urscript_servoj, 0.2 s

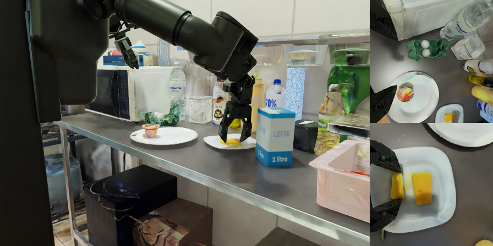R joints -41 -56 52 -104 -15 64 49, 450 -298 21, 12 21 -97, 85 -53 0, 60. L joints -106 74 -92 -133 156 49 67, 355 182 275, 36 -16 -92, -39 -92 0, 95. Camera -396 -883 327, 69 69 -22, 71 -71 0
servoj([-0.7231, -0.9696, 0.9101, -1.8065, -0.2684, 1.1241, 0.8496]) # right
rq_move(93) # right
servoj([-1.8512, 1.2854, -1.6076, -2.3272, 2.7300, 0.8612, 1.1768]) # left
rq_move(0) # left

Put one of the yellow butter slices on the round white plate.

servoj([-0.7384, -0.9811, 0.9043, -1.8297, -0.2732, 1.1438, 0.8638]) # right
rq_move(97) # right
servoj([-1.8885, 1.3135, -1.5830, -2.2840, 2.7573, 0.9437, 1.1608]) # left
rq_move(1) # left
